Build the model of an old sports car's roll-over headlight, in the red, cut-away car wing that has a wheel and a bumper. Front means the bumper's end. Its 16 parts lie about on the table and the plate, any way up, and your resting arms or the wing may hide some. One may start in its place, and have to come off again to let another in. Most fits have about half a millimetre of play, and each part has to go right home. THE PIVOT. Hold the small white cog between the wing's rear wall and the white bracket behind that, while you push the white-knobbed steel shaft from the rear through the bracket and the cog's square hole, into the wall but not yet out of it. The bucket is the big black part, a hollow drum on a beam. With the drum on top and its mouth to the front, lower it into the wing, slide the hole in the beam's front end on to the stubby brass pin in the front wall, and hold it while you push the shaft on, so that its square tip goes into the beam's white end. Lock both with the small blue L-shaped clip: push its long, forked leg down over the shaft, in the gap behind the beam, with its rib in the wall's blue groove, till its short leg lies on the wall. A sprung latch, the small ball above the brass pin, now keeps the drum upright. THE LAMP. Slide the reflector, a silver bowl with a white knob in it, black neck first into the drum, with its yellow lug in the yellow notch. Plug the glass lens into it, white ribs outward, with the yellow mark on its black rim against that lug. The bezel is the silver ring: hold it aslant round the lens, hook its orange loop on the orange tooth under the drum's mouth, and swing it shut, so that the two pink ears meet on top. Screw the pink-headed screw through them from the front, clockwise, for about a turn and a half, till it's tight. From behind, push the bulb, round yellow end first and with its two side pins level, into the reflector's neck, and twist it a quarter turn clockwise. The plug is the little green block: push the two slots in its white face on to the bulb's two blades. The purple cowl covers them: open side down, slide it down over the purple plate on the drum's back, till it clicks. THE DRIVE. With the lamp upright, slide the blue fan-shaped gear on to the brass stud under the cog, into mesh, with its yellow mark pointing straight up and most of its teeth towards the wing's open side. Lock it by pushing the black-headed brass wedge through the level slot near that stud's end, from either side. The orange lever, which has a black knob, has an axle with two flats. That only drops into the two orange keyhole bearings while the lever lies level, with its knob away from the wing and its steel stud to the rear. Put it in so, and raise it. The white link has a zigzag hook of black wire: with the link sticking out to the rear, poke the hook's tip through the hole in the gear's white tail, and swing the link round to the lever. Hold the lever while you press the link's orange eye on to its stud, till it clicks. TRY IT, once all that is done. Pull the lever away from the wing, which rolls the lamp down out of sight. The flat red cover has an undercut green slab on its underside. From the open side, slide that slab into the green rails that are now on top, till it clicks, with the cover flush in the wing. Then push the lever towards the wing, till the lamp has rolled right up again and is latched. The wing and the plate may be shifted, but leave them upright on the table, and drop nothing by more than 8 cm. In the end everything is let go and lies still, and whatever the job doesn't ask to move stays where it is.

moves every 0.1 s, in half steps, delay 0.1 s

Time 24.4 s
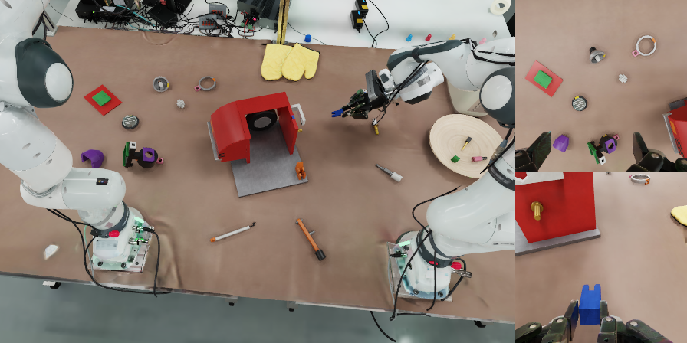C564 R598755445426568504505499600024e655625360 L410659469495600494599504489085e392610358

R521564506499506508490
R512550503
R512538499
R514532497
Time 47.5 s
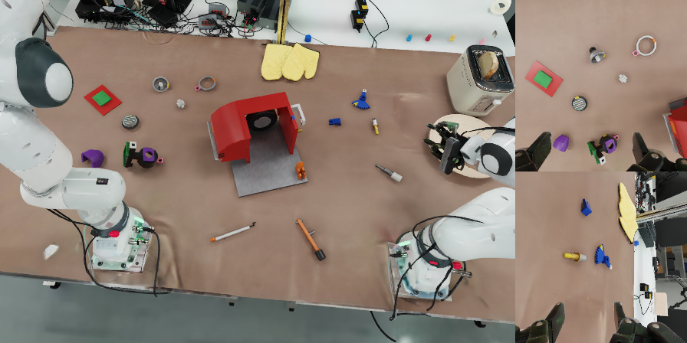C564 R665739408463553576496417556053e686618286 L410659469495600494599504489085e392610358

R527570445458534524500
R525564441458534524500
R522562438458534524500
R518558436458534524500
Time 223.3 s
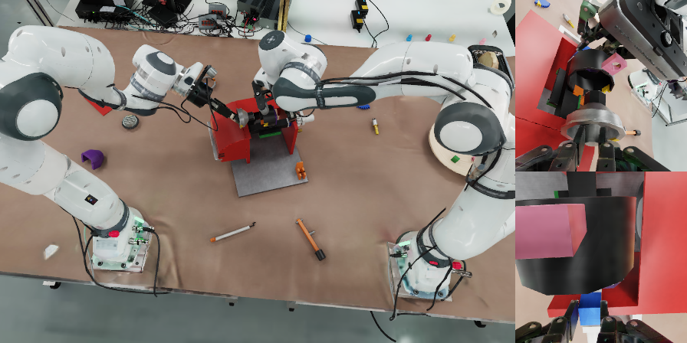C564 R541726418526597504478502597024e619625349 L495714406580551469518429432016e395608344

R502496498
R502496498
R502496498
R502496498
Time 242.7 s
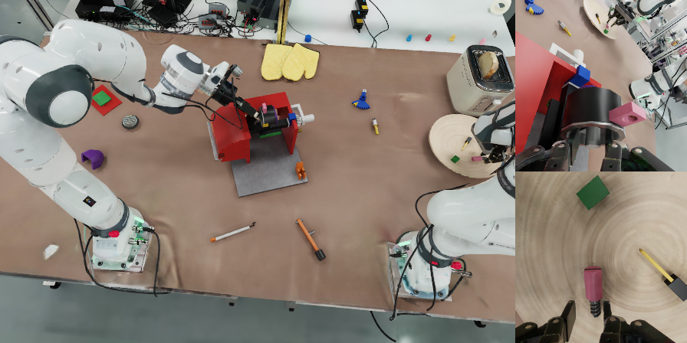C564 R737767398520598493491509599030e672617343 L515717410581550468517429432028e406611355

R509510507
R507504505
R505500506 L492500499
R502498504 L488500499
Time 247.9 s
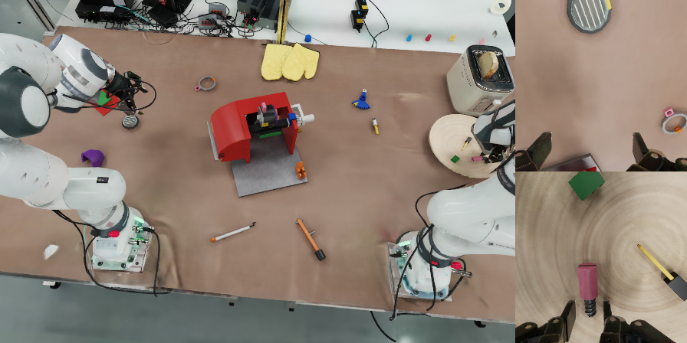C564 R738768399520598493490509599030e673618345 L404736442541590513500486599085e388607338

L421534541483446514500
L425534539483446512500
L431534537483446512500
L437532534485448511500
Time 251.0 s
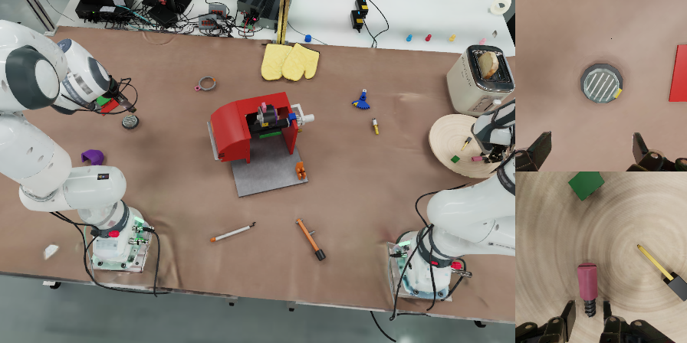C564 R738768399520598493490509599030e673618345 L384749450518597518429501570085e387609352

L499500506
L499500506
L499500506
L499500506
L499500506
L499500506
L498500504
hold
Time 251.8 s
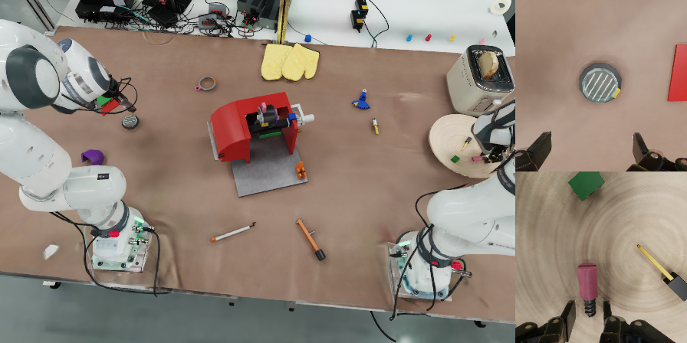C564 R738768399520598493490509599030e673618345 L384749451518597518429500570085e387609352

hold
hold
hold
hold
R500500498500500500470 L493514493502500500488
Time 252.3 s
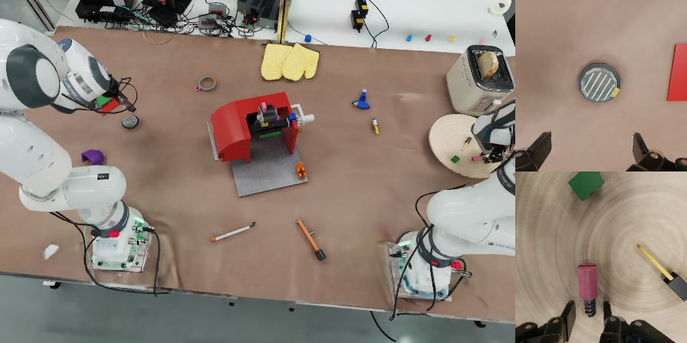C564 R738768399520598493490509599030e673618345 L384749451518597518429500570085e387609353

R500500498500500500470 L487528487502500500488
R500484500500500500470 L476552476502500498489
R500468500500500500485 L469572467
R500466500500500500488 L473562470
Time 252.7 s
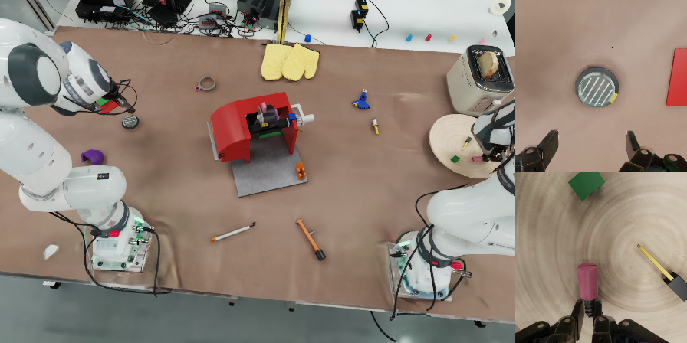C564 R738768399520598492490510599012e673618344 L381754450518597519428500570073e387610356

R498446500502500500488 L475556472
R496438500502500500488 L480544480
R494434499 L484534481504504500500
R494440497 L487526485
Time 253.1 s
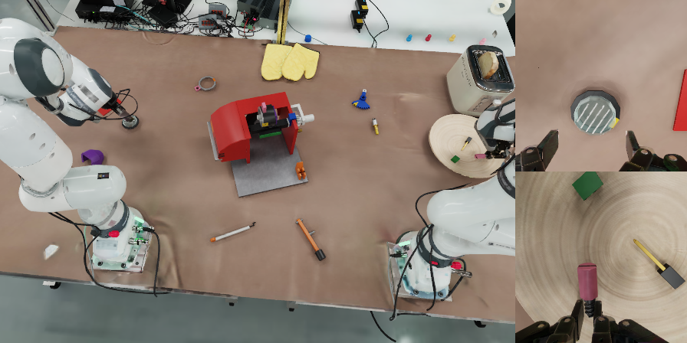C564 R739761400521598492491510599012e671616341 L377762446518597518428500570073e386612362

R492448497 L493516489
R491458495 L497508490
R491466495 L501502494
R491472495 L502500496
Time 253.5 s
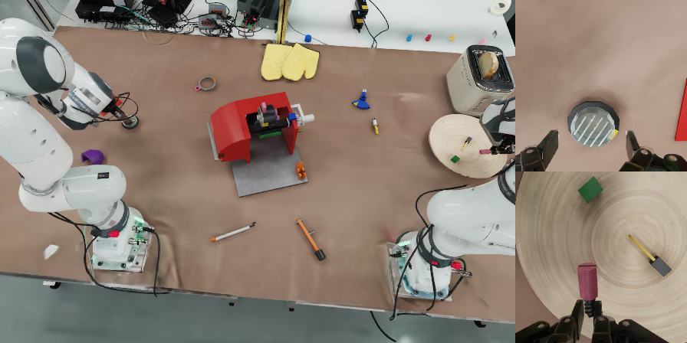C564 R738756400521598492491510599012e669614337 L376764446518597518429500570073e385613364

R493474495 L504498496
R493474495 L504498496
R493472495 L504498496
R493478495 L504498496
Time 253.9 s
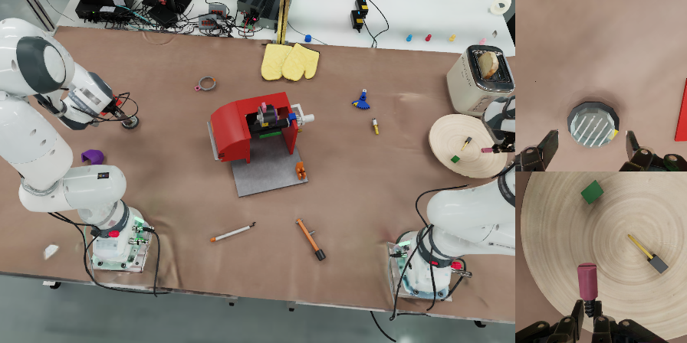C564 R738753400521598492491510599012e668613335 L376764446518597518429500570073e385613364

R493482495 L504498496
R493488495 L502498496
R493492495 L501498494
R493492495 L501500494
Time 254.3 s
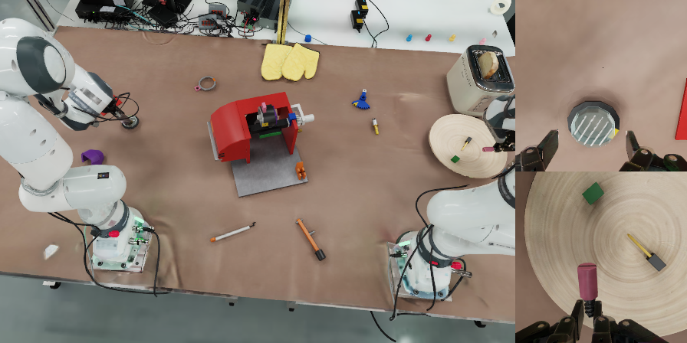C564 R738751400521598492491510599012e668612333 L376764446518596519429500571073e385613364

R493492495 L501500494
R493494495 L501500494
R493494495 L501500494
R493494495 L499498494
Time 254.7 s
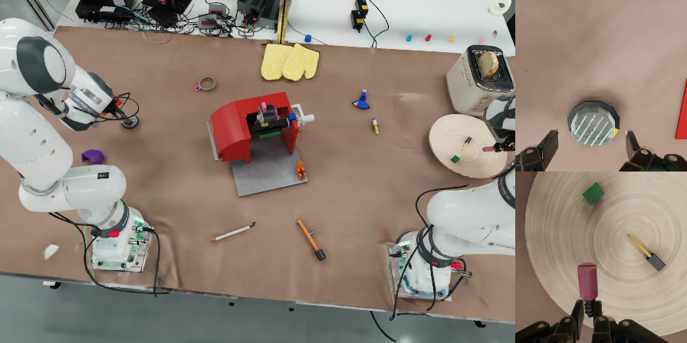C564 R738751400521598492491510599012e668612333 L376764446519596519429499571073e385613364

R493494495 L500498496
R493494495
R496494496
R498496496
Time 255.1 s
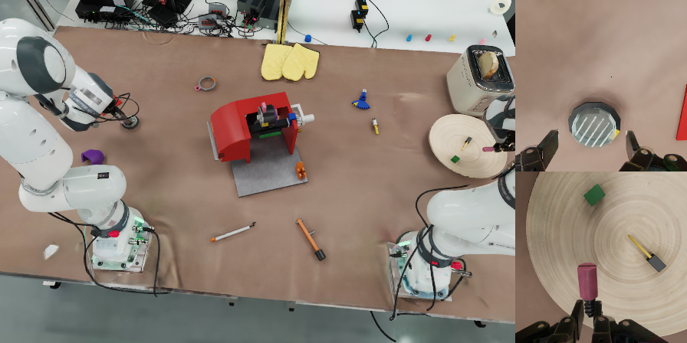C564 R738751400521598493490510599012e668612333 L376764445518596519429499571073e385613364

hold
hold
hold
hold
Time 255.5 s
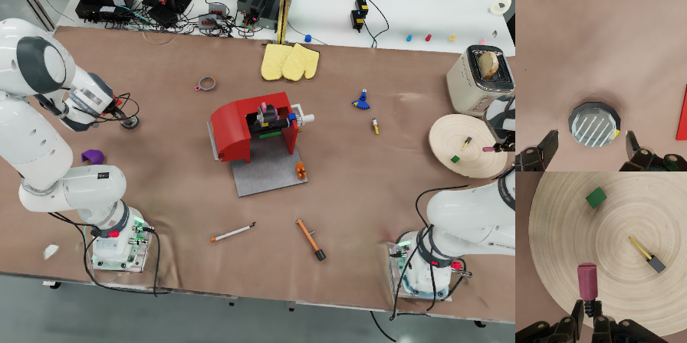C564 R737750399520598493490509599012e667612332 L376765445518596519429499571073e385613364

hold
L502502498
L502506500
L504514502
L506520503
L507530505
L507538507
L505542510
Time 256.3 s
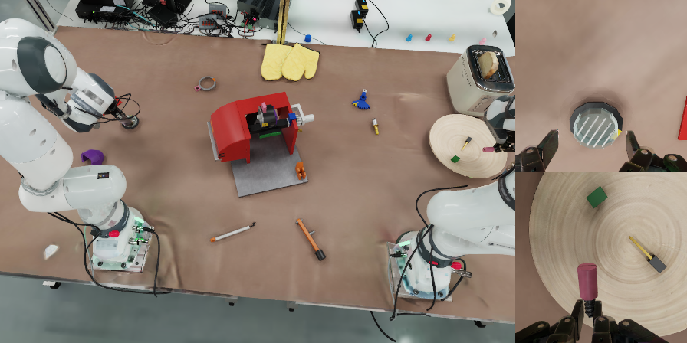C564 R737750399520598493490509599012e667612332 L377765445518596520429499571073e385613365

L503542512
L501532516
L500524518
L500518518498500498460
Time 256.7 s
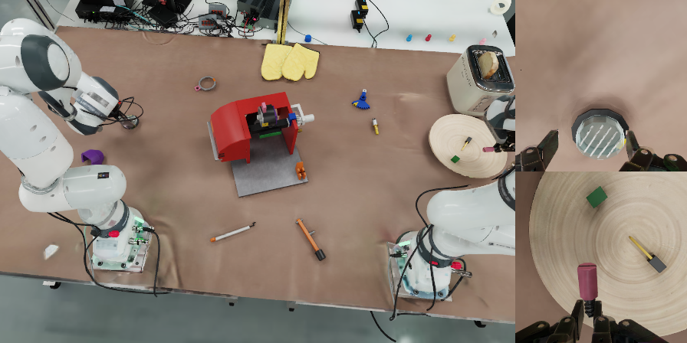C564 R737750399520598493490509599012e667612332 L378769444518596519430499571073e385614368

L500514518500500498460
L499512516500500498460
L499512514500500498460
L501514514498500498460
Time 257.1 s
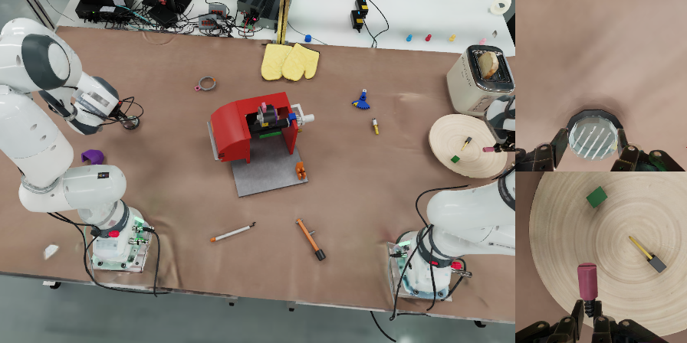C564 R737750399520598493490509599012e667612332 L378769444518596519430499571054e385615368

L501514514498500498460
L501514514
L501514514
L501514514
L501514514
L501498514
L503484508
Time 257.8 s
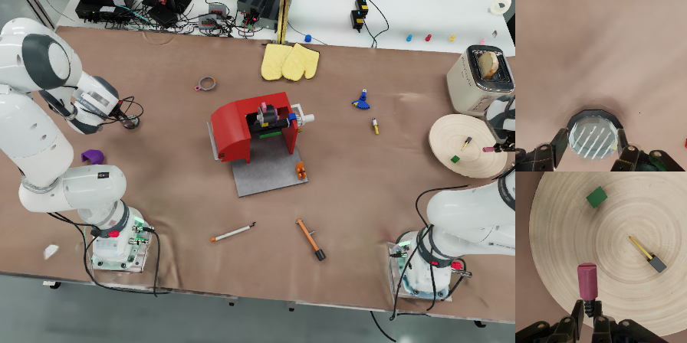C564 R737750399520598493490509599012e667612332 L378769446518596520430499571054e385615369

L500456502
L500430496
L503412494
L507400489
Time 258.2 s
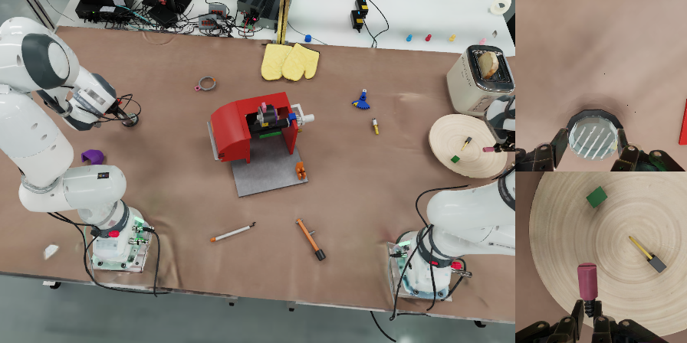C564 R737750399520598493490509599012e667612332 L376767447518597518430500572054e385614368

L510416483
L512440475
L513464471
L511478471
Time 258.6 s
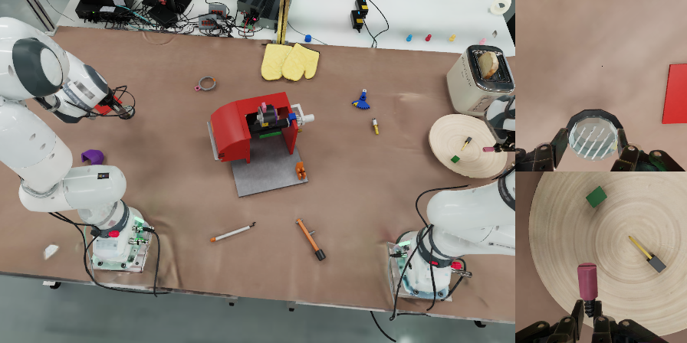C564 R737750399521598493490509599012e667612332 L376758449518596519430499571054e385611360

L512484475
L510482479
L510480481
L508480481
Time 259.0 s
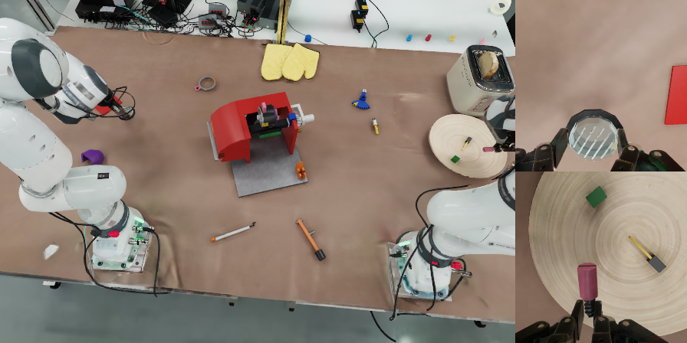C564 R737750399521598493490509599012e667612332 L376758448519596519430500571054e385611359

L508480481
L508480481
L508480481
L508480481
L508480483
L507482485
L505486491
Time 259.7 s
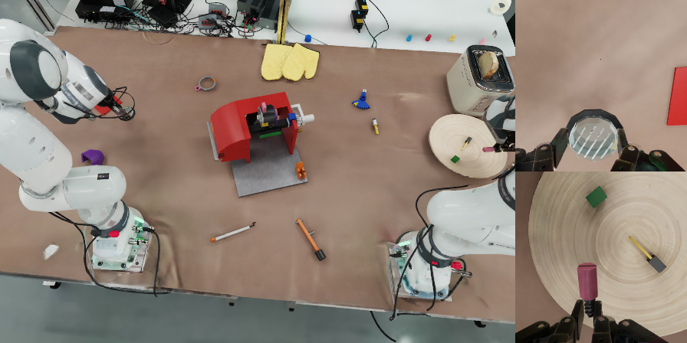C564 R737750399520598493490509599012e667612332 L377757447519597518430500571054e386610357

L502494496
hold
hold
L498504504
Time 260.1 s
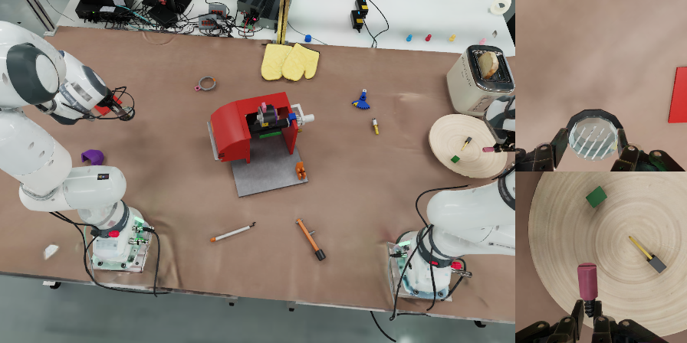C564 R737750399520598493490509599012e667612332 L377755445519596519430500571054e386609354

L498504504
L498504504
L498504504
L498504504
L498504504
L498504504
L498504504
L500500504502506500490
L500498504504514500490
L504490504506526499490
L508484501508536497490
L516476501512544497490
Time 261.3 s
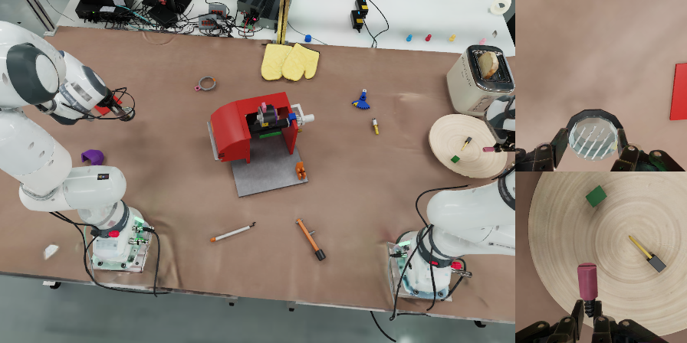C564 R738750399521598493490509599012e667612332 L378755445519596518434499576054e386609354

L522468502516550495490
L532460501517552492490
L540456498519552492490
L548454496521552492490
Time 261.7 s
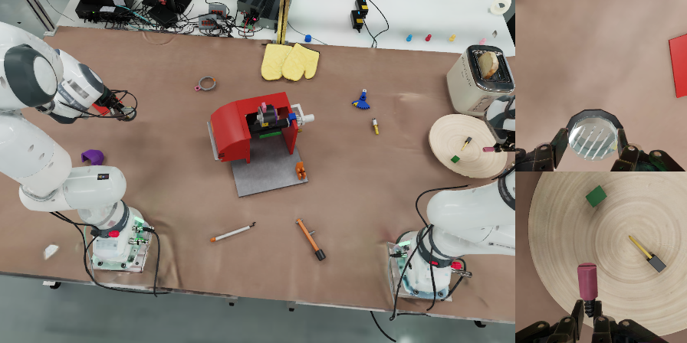C564 R738750399521598493490509599012e667612332 L380753444524596517455496589054e386609352

L554454493523552492490
L559454486523552492490
L563456482523552492490
L568454480525550492490
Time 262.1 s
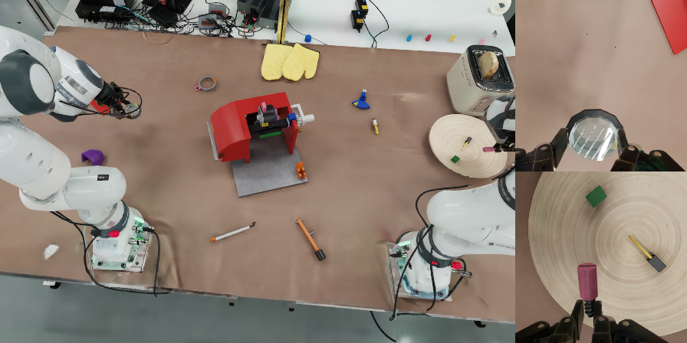C564 R738750399521598493490509599012e667612332 L388747443532593517483488598054e387608346

L572452477525550492490
L576452477527550489490
L578450475529550489490
L582450474531548489490
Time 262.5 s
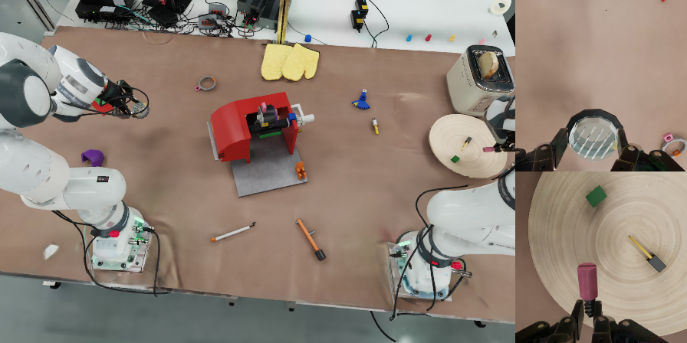C564 R738750399521598493490509599012e667612332 L399741440540590516508479597054e388607339

L584450474531548489490
L588450474531548489490
L590450474533548489490
L592450473533546489490
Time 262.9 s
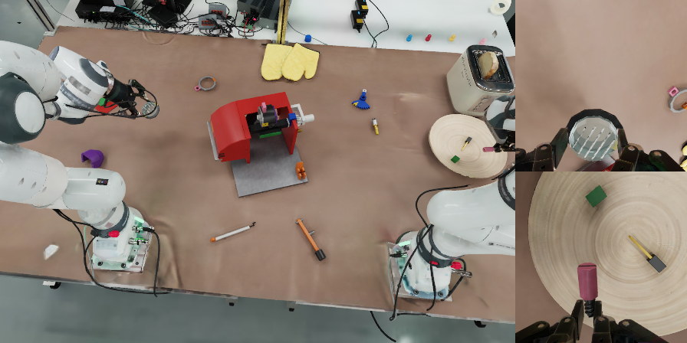C564 R738750399521598493490509599012e667612332 L411736436548586516531466589054e387607331

L592450473535544489490
L566460480527532489490
L566460480527530489490
L570460479529532489490
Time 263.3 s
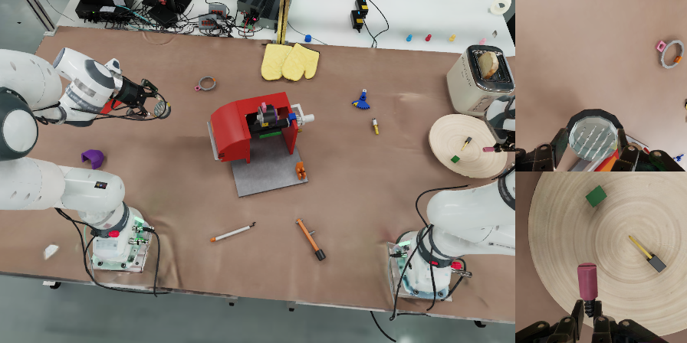C564 R738750399521598493490509599012e667612332 L422731432553583516545456578054e386607326

L557466487525526490490
L567464484527528489490
L573460481531532487490
L561466486527526489490
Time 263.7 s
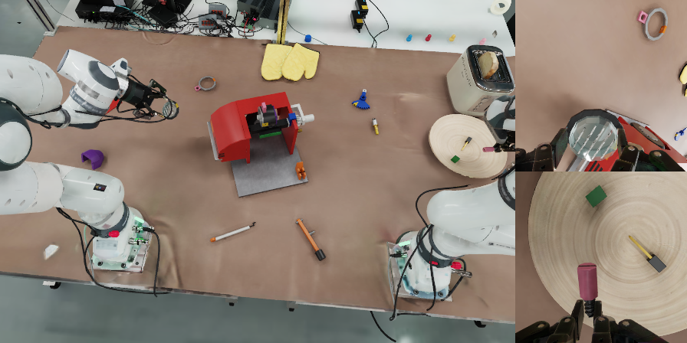C564 R738750399521598493490509599012e667612332 L431728429559579516554447565054e385608323

L567464484529526489490
L573460481531528489490
L561466484527524489490
L567464482529526489490
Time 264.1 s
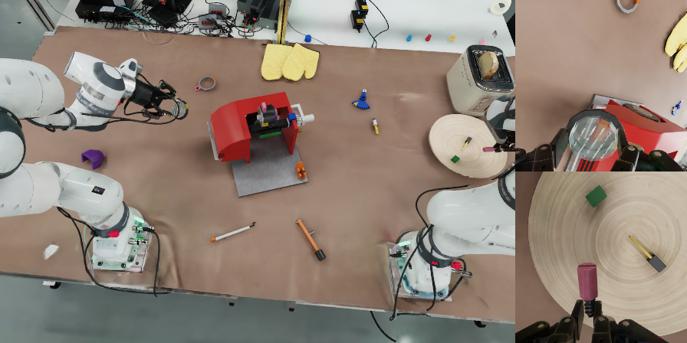C564 R738750399521598493490509599012e667612332 L442724426565575515561437548054e383608320

L573464481533528487490
L561468486529522489490
L567468484531524489490
L573466483535526489490
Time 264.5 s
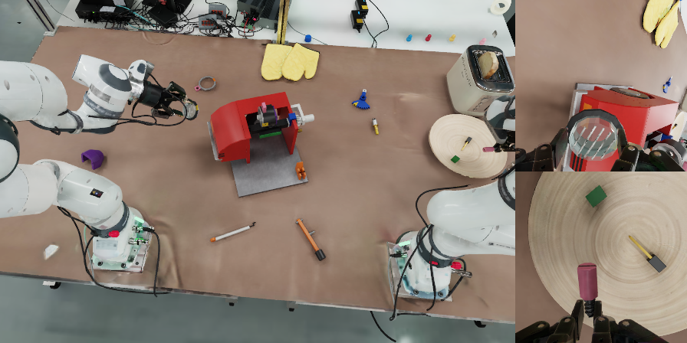C564 R738750399521598493490509599012e667612332 L452720423570570513564430532054e381608319

L557470489529520489490
L563470488533522489490
L569468488537524489490e505500493
L581464486543528486490e508500499
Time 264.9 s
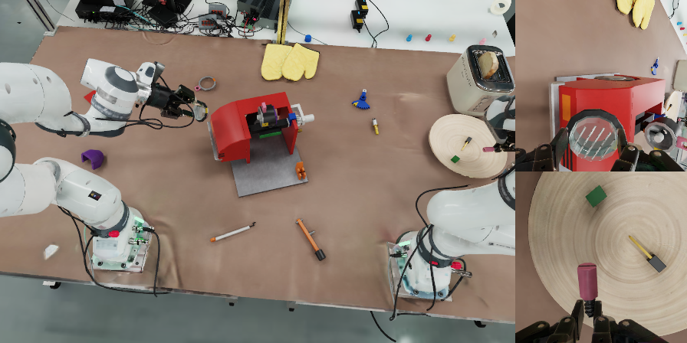C564 R738750399521598493490509599012e667612332 L461717419575564512563424513054e381608319

L587462486545530486490
L589462488547530484490
L587466490547530484490
L586472492547530484490
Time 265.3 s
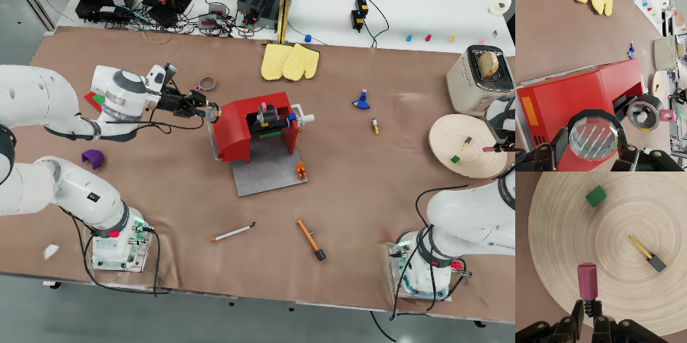C564 R738750399521598493490509599012e667612332 L474712414582556512557419486054e381608319

L584480494547528484490
L580488499547526484490
L579496503547524484490
L575502505549522485490
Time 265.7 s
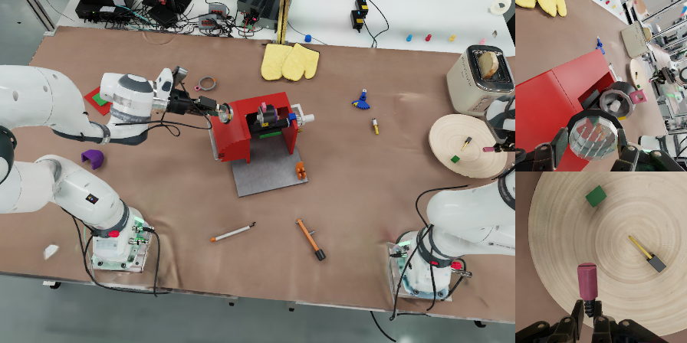C564 R738750399521598493490509599012e667612332 L483708410588547510547420463054e382608321

L571506509549522485490
L565508510549520485490
L559510513549518485490
L552516515549516483490
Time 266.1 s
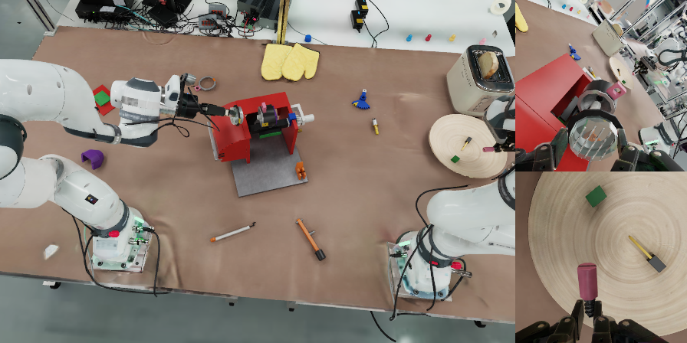C564 R738750399521598493490509599012e667612332 L493707407593536507532430436054e386607326

L548520516551514483490
L542528520549512485490
L536536525549510485490
L535542531533504489490
